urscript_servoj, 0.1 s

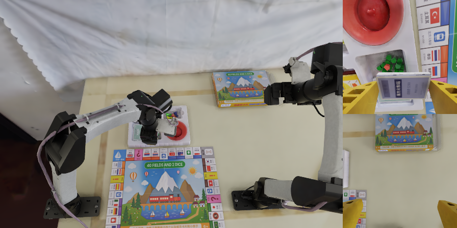R joints -13 76 97 -84 -6 -11, 268 -395 320, 47 0 -88, 0 -100 -1, 94. L joints -49 114 91 -61 1 50, 265 45 92, 7 -9 -99, -99 15 -8, 60. Camera -116 -10 874, 51 -2 -86, -4 -100 0
servoj([-0.2288, 1.3186, 1.6891, -1.4672, -0.1009, -0.1939]) # right
rq_move(0) # right
servoj([-0.8614, 1.9982, 1.5896, -1.0580, 0.0143, 0.8659]) # left
rq_move(93) # left

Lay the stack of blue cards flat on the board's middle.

servoj([-1.0723, 1.9404, 1.4608, -1.0521, -0.0047, 1.0143]) # left
rq_move(104) # left
